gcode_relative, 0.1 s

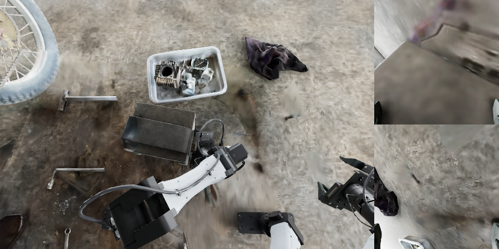R 174 -406 189, 57 -13 -81, -72 39 -57, 97. L 284 8 60, 56 42 -71, -82 16 -56, 97. Camera 157 3 726, 30 5 -95, 1 -100 -5

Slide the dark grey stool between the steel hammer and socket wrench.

T1 G91 G1 X0.0 Y0.0 Z0.0 A0.0 B0.0 C0.0 S98.1
T2 G91 G1 X0.2 Y4.1 Z0.8 A0.3 B-0.2 C0.4 S97.7
